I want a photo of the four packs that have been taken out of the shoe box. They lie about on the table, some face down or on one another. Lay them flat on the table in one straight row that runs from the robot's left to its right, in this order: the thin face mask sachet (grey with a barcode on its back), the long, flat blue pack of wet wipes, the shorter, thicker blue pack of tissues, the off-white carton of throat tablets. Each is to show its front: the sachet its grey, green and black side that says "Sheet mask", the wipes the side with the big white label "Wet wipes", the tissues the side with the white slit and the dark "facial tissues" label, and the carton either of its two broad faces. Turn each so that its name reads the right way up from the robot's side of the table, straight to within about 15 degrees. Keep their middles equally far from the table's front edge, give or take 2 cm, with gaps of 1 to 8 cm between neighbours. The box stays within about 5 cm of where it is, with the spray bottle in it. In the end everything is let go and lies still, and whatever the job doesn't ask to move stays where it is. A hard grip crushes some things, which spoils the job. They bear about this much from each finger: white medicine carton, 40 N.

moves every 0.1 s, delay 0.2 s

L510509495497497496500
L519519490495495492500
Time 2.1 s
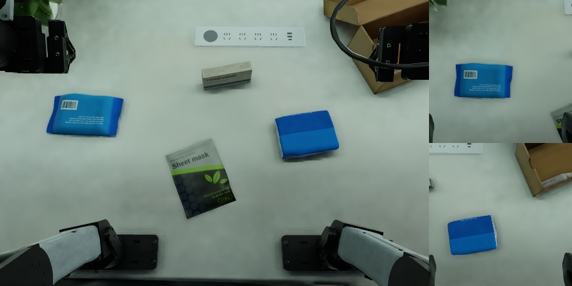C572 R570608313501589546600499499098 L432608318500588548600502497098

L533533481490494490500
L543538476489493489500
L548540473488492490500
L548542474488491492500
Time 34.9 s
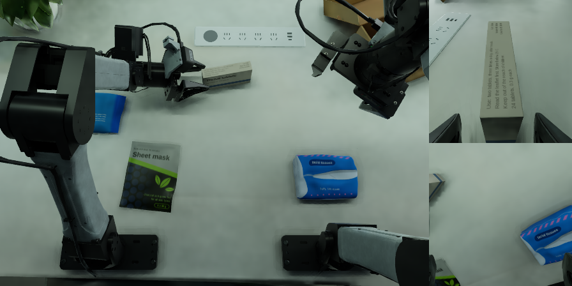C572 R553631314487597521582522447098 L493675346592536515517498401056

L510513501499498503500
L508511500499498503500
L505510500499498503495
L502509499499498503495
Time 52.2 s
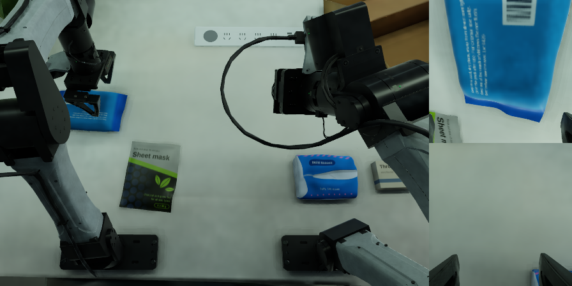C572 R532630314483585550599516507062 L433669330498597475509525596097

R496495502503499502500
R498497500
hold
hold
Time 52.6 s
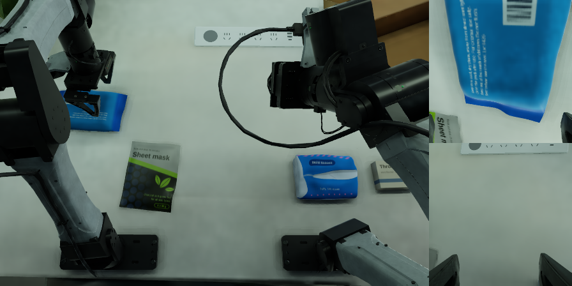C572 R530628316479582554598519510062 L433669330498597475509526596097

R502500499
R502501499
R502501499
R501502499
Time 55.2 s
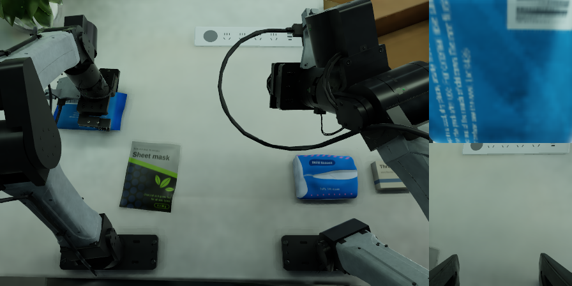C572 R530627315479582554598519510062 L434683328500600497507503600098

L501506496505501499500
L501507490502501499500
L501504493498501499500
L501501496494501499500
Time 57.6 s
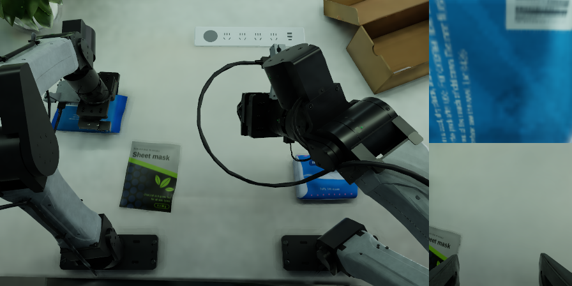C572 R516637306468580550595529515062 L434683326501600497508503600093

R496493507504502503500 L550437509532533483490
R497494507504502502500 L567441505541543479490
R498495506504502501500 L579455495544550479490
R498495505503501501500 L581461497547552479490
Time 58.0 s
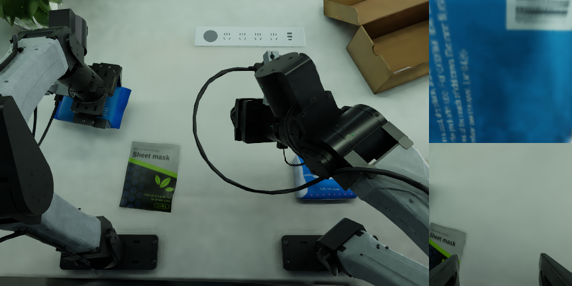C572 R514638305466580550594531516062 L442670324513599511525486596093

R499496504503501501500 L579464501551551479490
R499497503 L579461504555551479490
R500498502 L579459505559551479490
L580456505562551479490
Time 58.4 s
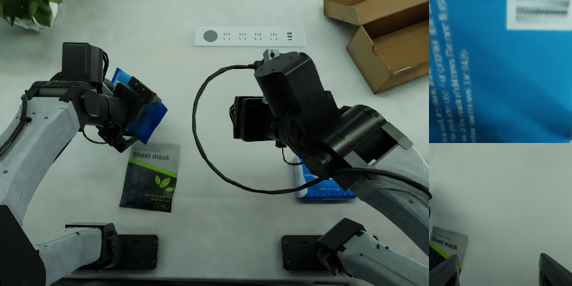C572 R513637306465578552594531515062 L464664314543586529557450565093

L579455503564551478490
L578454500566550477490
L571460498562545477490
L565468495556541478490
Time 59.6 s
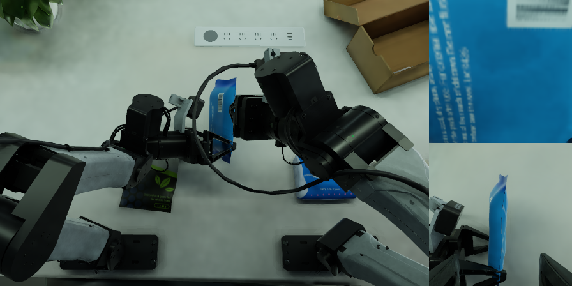C572 R513636307465577553594531515062 L503670302590541515544419461093

L510476505514506492490
L508479507512504494490
L506483508510502495490
L504488507507500497490
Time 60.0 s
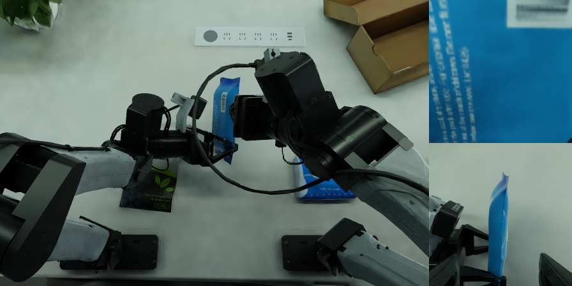C572 R513636307465577553594531515062 L505668301592537513539420454093

L502492505504500498490
L500496503
L500499502
hold
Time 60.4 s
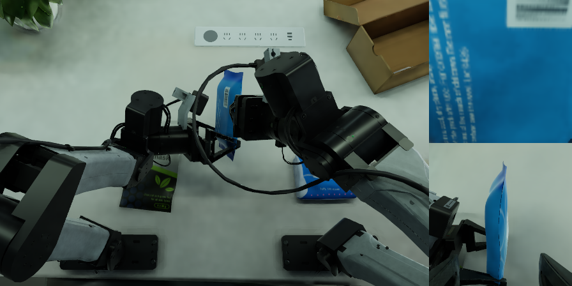C572 R513636307465577553594531515062 L506664303593533514535422448093

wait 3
R493506510500499501500
R486512520500498502500
R483520525
R483524525501499501500
R487520520502499501500
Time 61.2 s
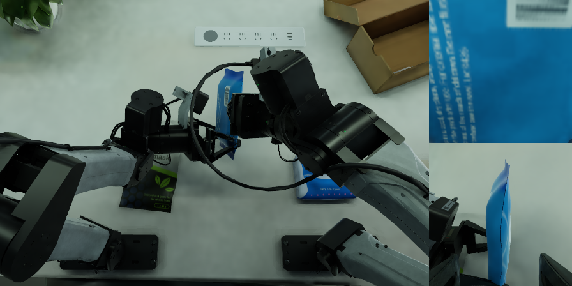C572 R511639309465578552594532515062 L506664303594532514535422447093

R490514516502499501500
R493509512501499501500
R495507508501499500500
R497505506500499500460
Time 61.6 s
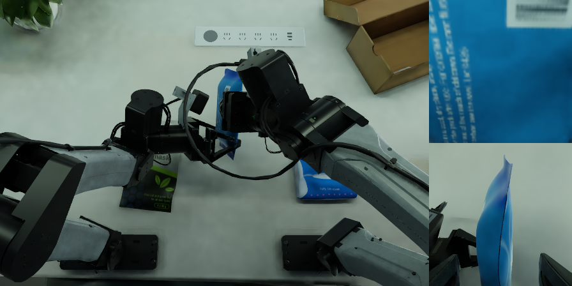C572 R509647313466579550594531514062 L506664303594532514535422447093

R498503504500499500460
R498502504501499500460
R498501504501499500478
R500501503501499499485 L499500498
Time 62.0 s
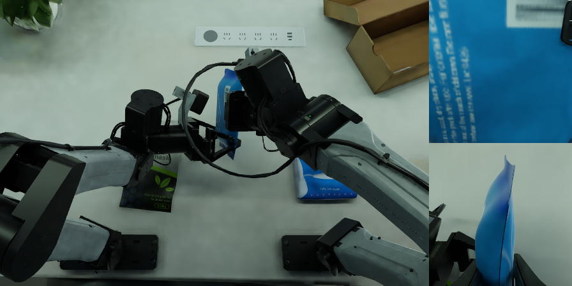C572 R508648314465579550594532514020 L507664303593533514535422448093

R500502503501499499488 L499500498
R500501503501499499488 L499500497
R500501503501499499488 L499500497
R500501503 L499500497
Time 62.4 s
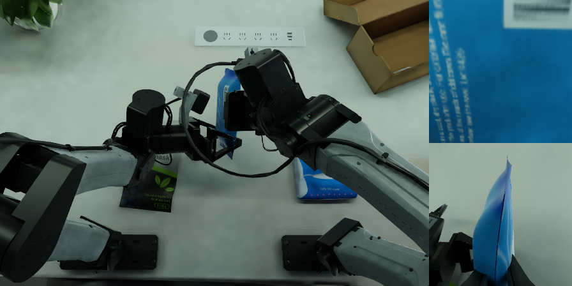C572 R507648314465579550594532514013 L507664303593533515536423448092

R501500502 L500499497
R501500502 L500499497
R502500501 L500498497
R502500501 L501499497
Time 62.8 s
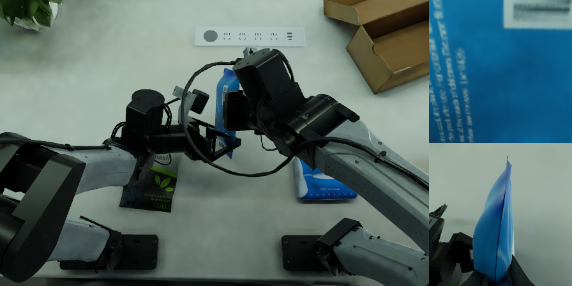C572 R507648315465579550593532515013 L506665304593534515537423448092

R502500501 L501498497
R502500501 L501498497
R502500501 L501498497
R502500501 L500499497
R502500501 L501499497
R502500501 L501499497
R502500501 L501499497
R502500501 L501499497
R502500501 L501499497500501499514
R502500501 L501499497500501499507
R502500501 L501499497500501499506
L501498499
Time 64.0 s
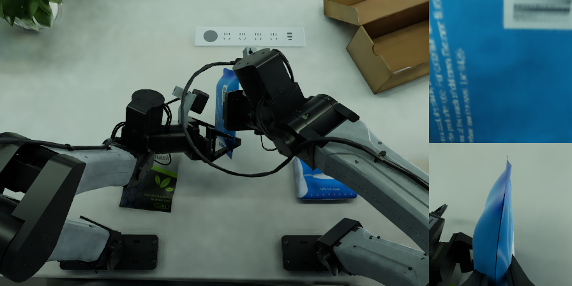C572 R507648315464579550593532516013 L506665303593534515536422448095

R500499501499503501490
R500499501499503501490
R500499501499503501490 L486502490498502502500
R500499501499503501490 L472504479494505503500
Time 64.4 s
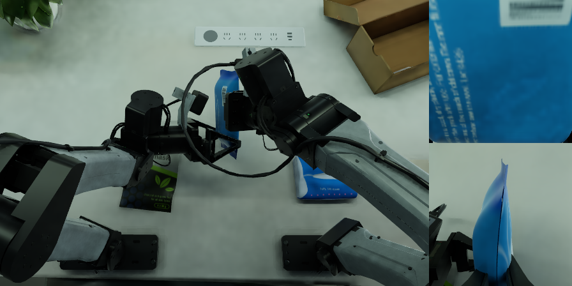C572 R507649315464579550593530518012 L506664303593533514535422449098

R500498501 L457499483493502506500
R496497500 L449503492491495511500
R506494486499494485490 L446503522491484520500
R518492474498488466490 L446498546493477527500
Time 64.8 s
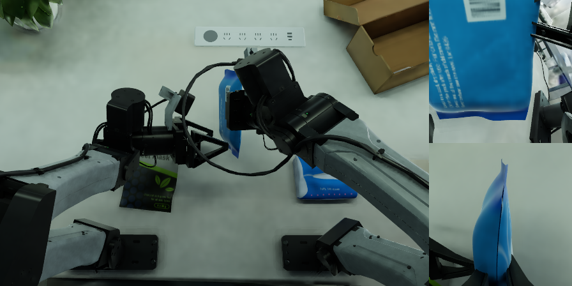C572 R509650316468580551595528515012 L498658301595530513531423445098

R515484467503479451490 L454494559495475530500
R510478465508472444490 L458496561495474530500
R505482465514468442490 L468502547494479525500
R504485468518467443490 L474507538493483519500
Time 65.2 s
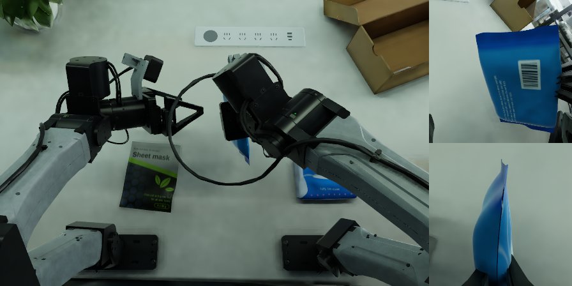C572 R509646309485586550596501527012 L486646317586540532551432446098

R501490470523466446490 L479518522491487515500
R498491473528466449490 L482524512490490512500
R494500473532465454490 L484527505490491511500
R493512472534465456490 L485526505490492510500
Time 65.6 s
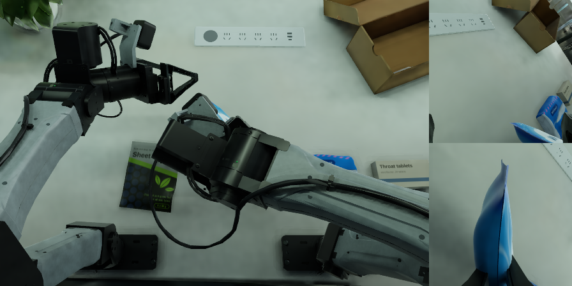C572 R504644296505578563568451555012 L482640327578546541562440450098

R496530475530469463490 L485524505491492510500
R494540479526473472490 L486523505491493509500
R498539489517484483490 L487520504493493508500
R500534496510492491490 L489515503495495507500
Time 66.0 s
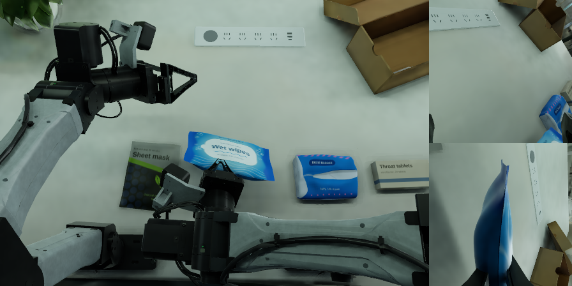C572 R501654284504557582520419555012 L481642328576550541565440453098

R500524502507497496490 L492509502497496505500
R502520503507498496490 L495505502499497503500
R505517504507498495490 L498502501
R506515503506498494490
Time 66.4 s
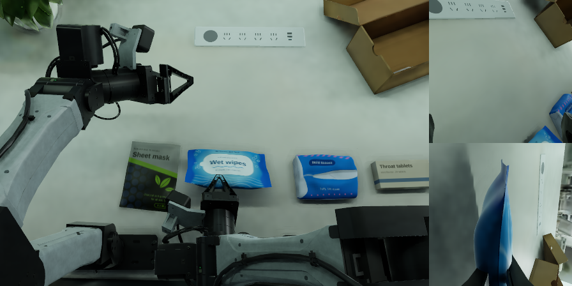C572 R500668281500552586508415551012 L479646328571556542570442459098

R509511504506498493490
R510509504506498491490
R510507502504498491490
R509505501503499492490
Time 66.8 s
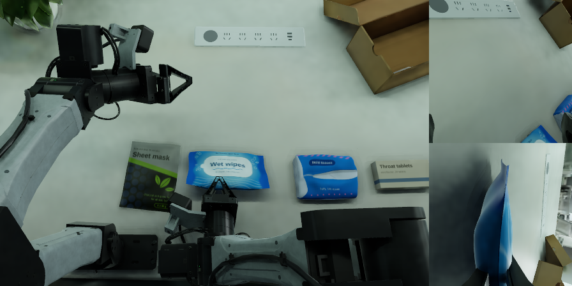C572 R501673282500549587506413549012 L478647329570558542572443460098

R509503500502499493490
R509502500501499494490
R509502500501499494490 L501500498
R509502500501499494490 L501500498
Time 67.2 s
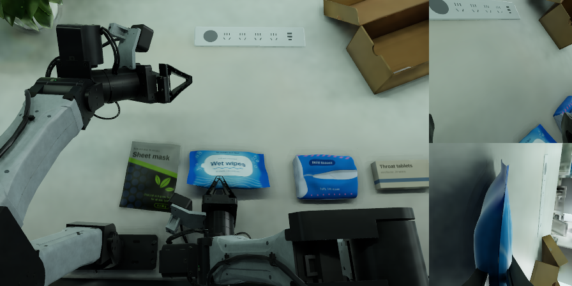C572 R501674283501547588504412547012 L478646329570557543572443460098

R508502500501499494490 L501499499
R507501500500499495490 L501498499
R505501499500499496490 L501498499
R504501499500499496490 L501498499
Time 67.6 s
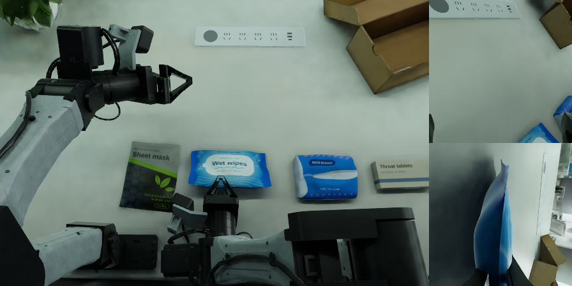C572 R502675283501546589503411546012 L478647329570557543572442460098

R503501499500500497490
R503501499
R502501499
hold
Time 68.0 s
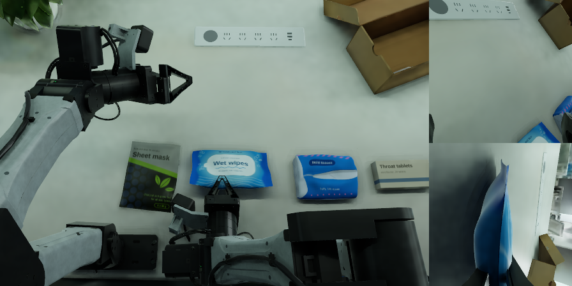C572 R502675283502546589502411546012 L478646329570557543571442460098

hold
hold
hold
hold
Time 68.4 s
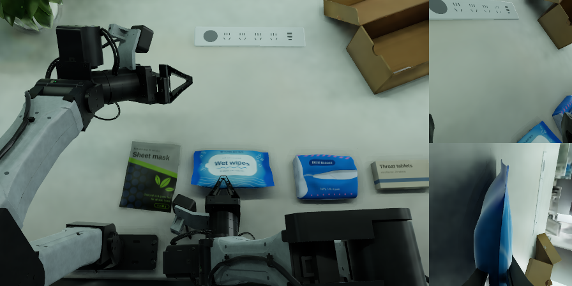C572 R503675283503545589500411545012 L478646329570557543571442460098

hold
hold
R502500496 L485500490495496509500
R504499492 L469500480490492517500
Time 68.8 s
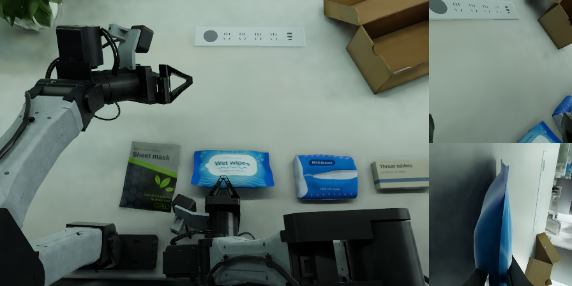C572 R503675283503545589499411545012 L478646329570557543571442460098

R503500493 L451484476490487525500
R500501496 L438470476491485530500
R499502499499500502514 L432461476492484532500
R498503500499500501514 L431462473490485532500
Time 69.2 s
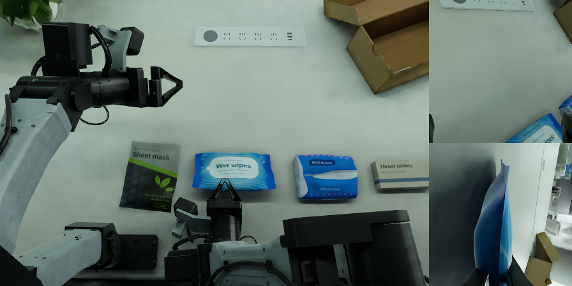C572 R504674281503545589499411545012 L471642325559567545581450468098

R498504500499499502523 L431464471488485532500
R497503501500499502512 L432463471486486532500
R497504503501499502514 L437464475486488529500
R497505504501499502508 L442468481486489526500
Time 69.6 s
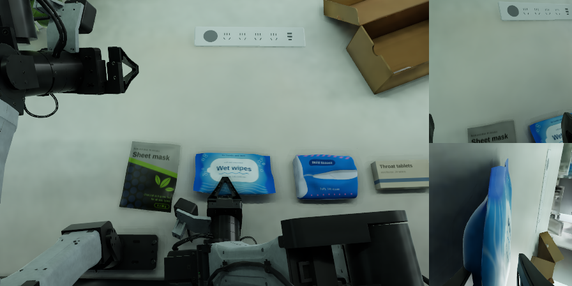C572 R504675281503547588499412547033 L452623321531579553595475483098

R499505504 L455478488489491519500
R500504504501500502500 L467483495493493514500
R502502501502502502500 L479493496494495509500
R504500499502502502500 L486500497495497506500
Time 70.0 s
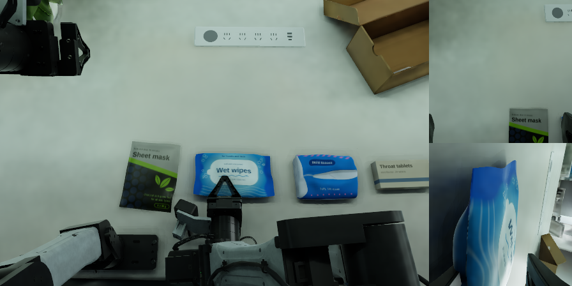C572 R504677281502548588498412548043 L437608319507585552600495494098

R504499494502503502500 L490505497495498504500
R503496489502503503500 L491505498496498503500
R502495484502502502500 L492504499496498503500
R503494482502502502500 L492504499496498503500
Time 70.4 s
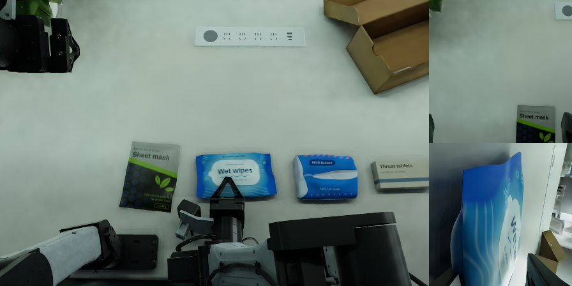C572 R505678280505547588498412547043 L435606319503586550600499496098

R506487482502503499500 L493503500497499502500
R509481483502503497500 L495501500
R516467486498507495500 L498499500
R524456489495511493500
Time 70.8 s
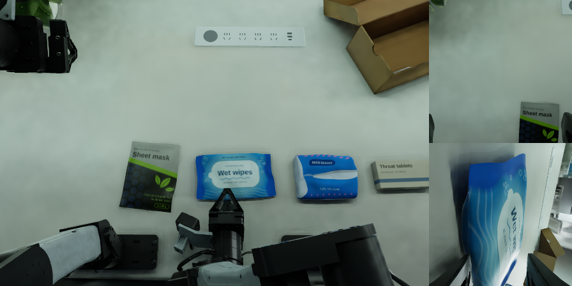C572 R505677273505547588497412547043 L433608318501588548600501497098

R538447500485526496512
R550444508476538499512
R558446519470544505520
R560450522468543509514
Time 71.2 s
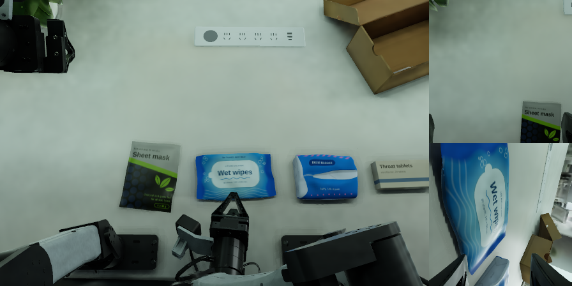C572 R509665270517554582502416555052 L432607318500588547600501497098

R556453522469536514519
R550456523471531519512
R545457525477526526517
R541457528482523531511
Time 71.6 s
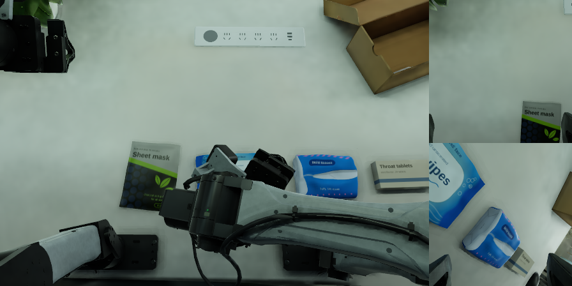C572 R526647281539579547548439563077 L432607318500588547600501497098

R538455532491520534512
R535454537499519536507
R536453541509517534505
R538451545516517532500
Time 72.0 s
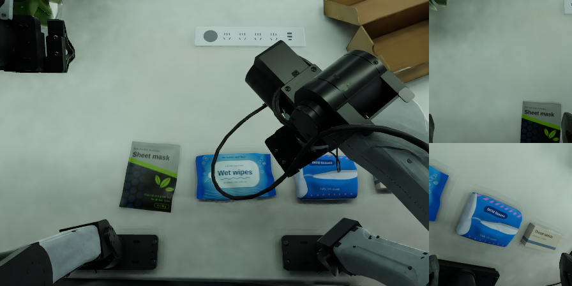C572 R544632292524595521585469542095 L432607318500588547600501497098

R538452546522515526500
R539454548525514520500
R531464538523510512500
R526469531520508506500
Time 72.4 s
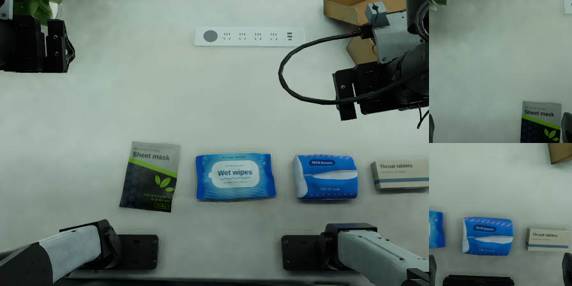C572 R562617304505596528599492510098 L432607318500588547600501497098

R513479522515503502500
R506483518512500500500
R502487515510498500500
R502488515510498499500
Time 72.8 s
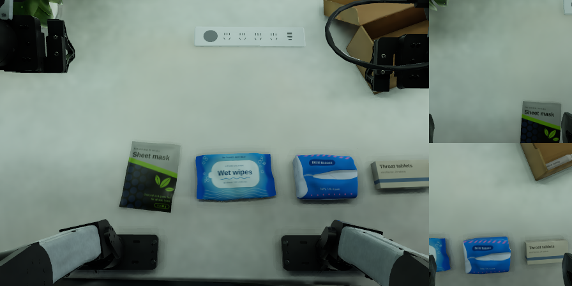C572 R569612309501593538600500498098 L432607318500588547600501497098

R502488514510498499500
R503488514510498499500
R503489512509499499500
R502491509507499499500
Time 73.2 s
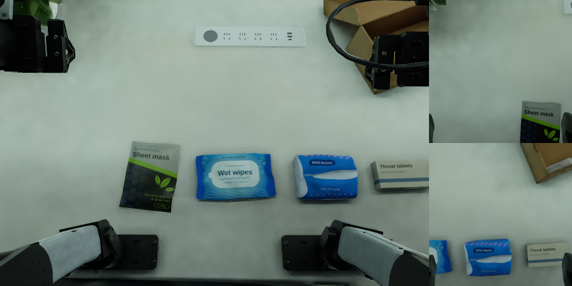C572 R569611310500592539600500498098 L432607318500588547600501497098

R500493505505499499500
R500495502503500499500
R500497500
hold
